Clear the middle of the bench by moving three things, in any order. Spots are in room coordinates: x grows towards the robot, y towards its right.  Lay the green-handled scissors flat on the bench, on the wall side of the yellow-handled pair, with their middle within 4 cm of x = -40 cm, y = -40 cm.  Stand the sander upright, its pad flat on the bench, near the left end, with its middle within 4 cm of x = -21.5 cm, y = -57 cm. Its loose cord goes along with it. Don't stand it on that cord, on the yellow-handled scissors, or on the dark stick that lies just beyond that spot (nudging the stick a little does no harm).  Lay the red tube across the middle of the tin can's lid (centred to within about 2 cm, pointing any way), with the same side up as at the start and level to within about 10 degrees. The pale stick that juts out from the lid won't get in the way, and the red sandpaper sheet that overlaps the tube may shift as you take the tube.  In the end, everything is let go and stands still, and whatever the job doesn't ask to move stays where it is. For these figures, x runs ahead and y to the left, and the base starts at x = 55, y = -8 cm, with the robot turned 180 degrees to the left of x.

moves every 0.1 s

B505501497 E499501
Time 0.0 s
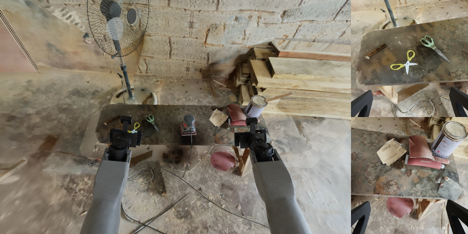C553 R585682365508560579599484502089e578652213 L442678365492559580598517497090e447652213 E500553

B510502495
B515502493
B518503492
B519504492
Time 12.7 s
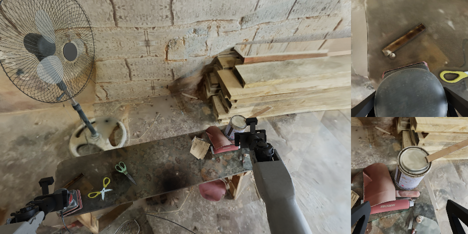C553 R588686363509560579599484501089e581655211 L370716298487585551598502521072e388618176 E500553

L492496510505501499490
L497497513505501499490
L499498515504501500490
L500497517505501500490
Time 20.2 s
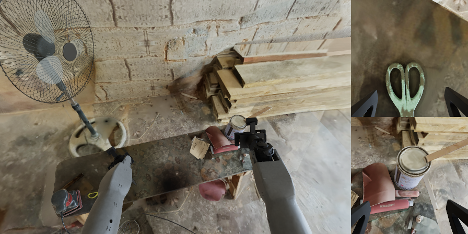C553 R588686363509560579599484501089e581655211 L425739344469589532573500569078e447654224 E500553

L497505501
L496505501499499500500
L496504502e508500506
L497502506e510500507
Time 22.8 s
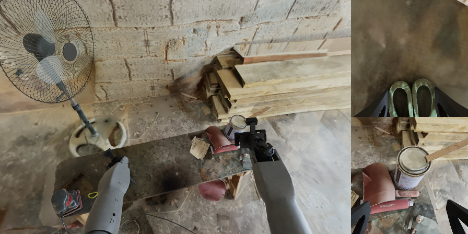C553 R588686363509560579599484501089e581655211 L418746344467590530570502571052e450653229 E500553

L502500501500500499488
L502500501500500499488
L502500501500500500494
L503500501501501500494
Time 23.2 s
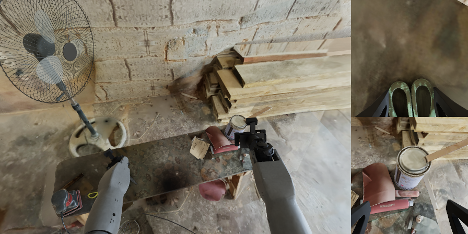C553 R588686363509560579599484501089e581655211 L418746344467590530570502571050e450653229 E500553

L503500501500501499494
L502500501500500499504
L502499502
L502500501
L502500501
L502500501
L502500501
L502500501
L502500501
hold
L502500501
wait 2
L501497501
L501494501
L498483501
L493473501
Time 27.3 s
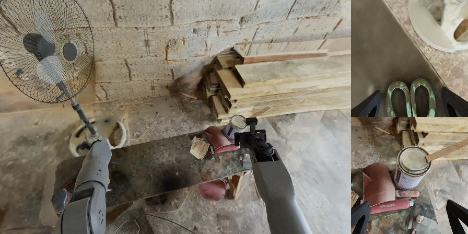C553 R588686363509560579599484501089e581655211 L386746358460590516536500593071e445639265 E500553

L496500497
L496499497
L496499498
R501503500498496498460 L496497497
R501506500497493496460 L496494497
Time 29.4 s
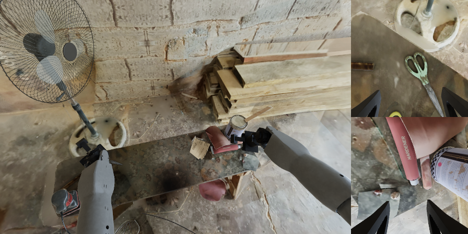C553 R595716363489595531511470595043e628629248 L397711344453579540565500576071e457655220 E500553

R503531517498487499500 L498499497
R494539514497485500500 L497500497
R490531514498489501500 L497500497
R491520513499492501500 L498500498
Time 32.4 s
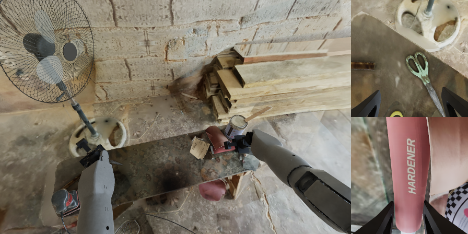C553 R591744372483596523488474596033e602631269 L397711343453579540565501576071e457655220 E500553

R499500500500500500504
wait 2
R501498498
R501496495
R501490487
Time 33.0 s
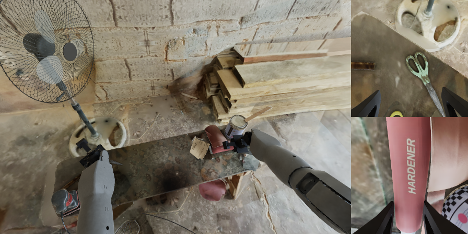C553 R589742371482595524486474596033e605631267 L397711343453579540565501576071e457655219 E500553

R509487478
R513486473
R513485473
R511479480
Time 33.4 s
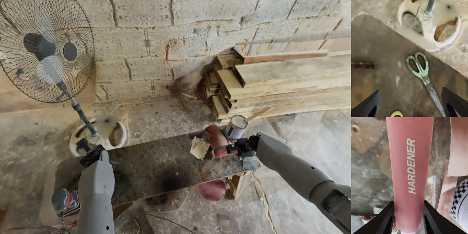C553 R591737361483596523487475596033e618632256 L397711343453579540565501576071e457655220 E500553

R505472488
R503460501500510501500
R502450509501520501500
R501448510501524500500
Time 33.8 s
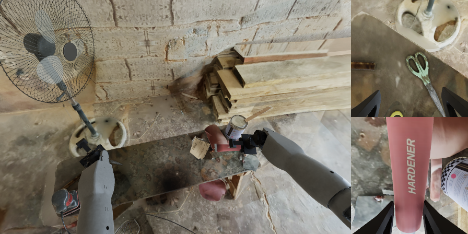C553 R593720362488596526505475597033e626630250 L397711343453579540565501576071e457655220 E500553

R499451507501525500500
R501462511500525500500
R504470516500524501500
R510483529500523501500
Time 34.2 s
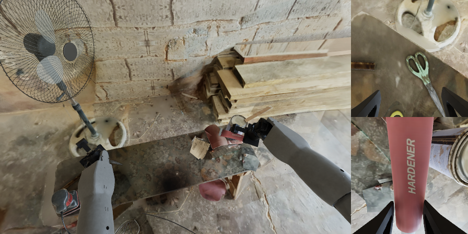C553 R596707365498596528536475590033e628629249 L397711343453579540565501576071e457655220 E500553

R509490539500522501500
R510495547501523501500
R509496548501522501500
R506499541501519501500
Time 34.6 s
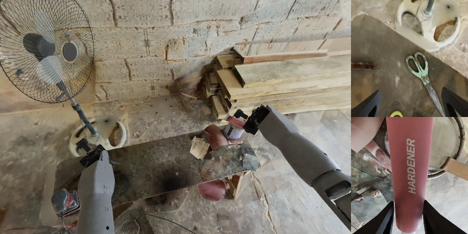C553 R604706383508596528565474572033e614630262 L397711343453579540565501576071e457655220 E500553

R504501534500516502500e460497532
R500503520500509502500e470499520
R495506510500503501500
R492507504
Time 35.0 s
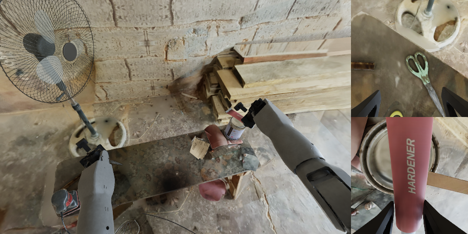C553 R604707391510596527573474564033e604629271 L397711343453579540565501576071e457655220 E500553

R500509501
R500508502
R499507502
R496504503
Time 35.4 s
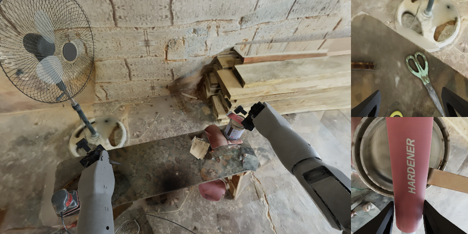C553 R606712390511596526573474563033e602629271 L397711343453579540565501576071e457655220 E500553

R496502503
R496500503
R497499503
R498499502
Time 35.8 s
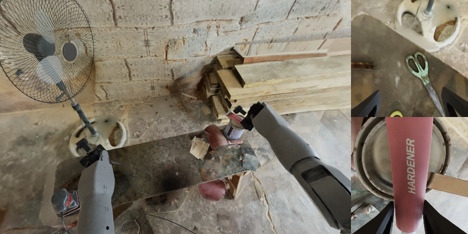C553 R605712390510596527573474564033e601629272 L397711343453579540565501576071e457655220 E500553

R498499501
R498499501
R498499501
R498499501
R499499501
hold
R499500501500500500516
R499500501500500500516
R498499501500500500511
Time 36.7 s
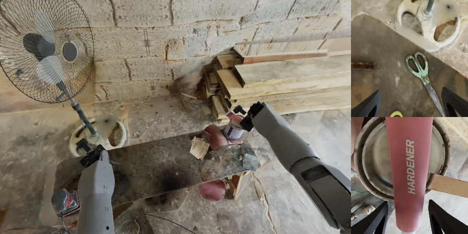C553 R605712391510596527573475563048e601629272 L397711343453579540565501576071e457655220 E500553

hold
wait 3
R499497500
R499495499
R500484494
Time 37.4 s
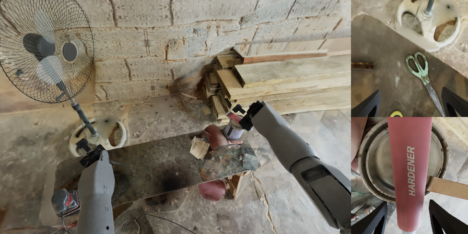C553 R603709391509596527573475563049e602629271 L397711343453579540565501576071e457655219 E500553

R500475489
R506470483507493503500
R509469478513486506500
R511479473511487506500e536513449
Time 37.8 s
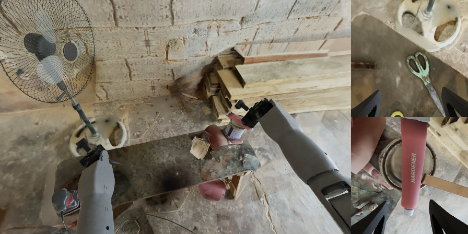C553 R601696387499592539567472568049e612632260 L397711343453579540565501576071e457655220 E500553

R511487475508490504500e526510458
R505496484505494502500
R498500490502496502500
R498498497
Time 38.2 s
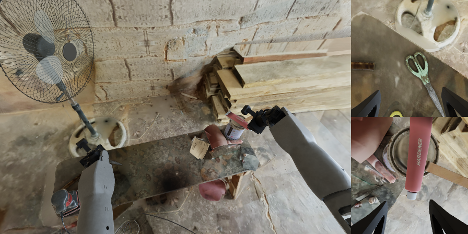C553 R603694381494590543563470572049e619634250 L397711343453579540565501576071e457655220 E500553

R501498500
R502499500
hold
hold
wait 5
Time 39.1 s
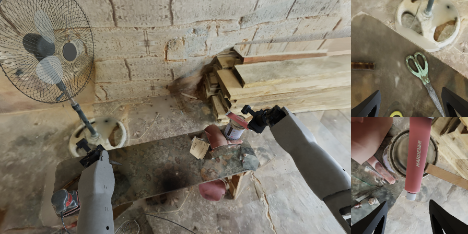C553 R603694381493589544563470572049e619634250 L397711343453579540565501576071e457655220 E500553

hold
hold
hold
hold
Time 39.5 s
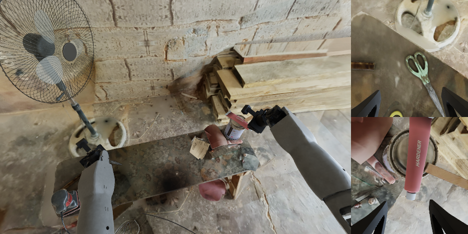C553 R603694381493589544563470572049e619634250 L397711343453579540565501576071e457655220 E500553

hold
hold
hold
hold
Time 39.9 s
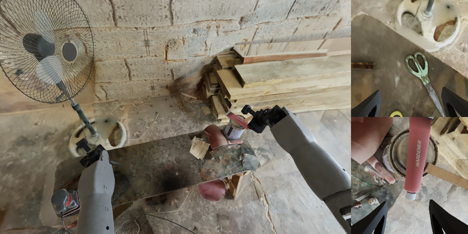C553 R603694381493589544563470572049e619634250 L397711343453579540565501576071e457655220 E500553

hold
hold
hold
hold
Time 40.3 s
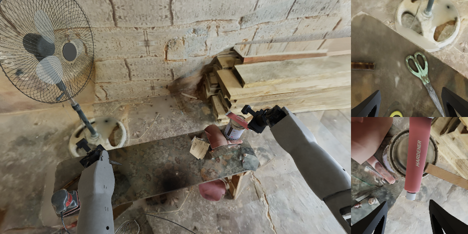C553 R603694381493589544563470572049e619634250 L397711343453579540565501576071e457655220 E500553

done
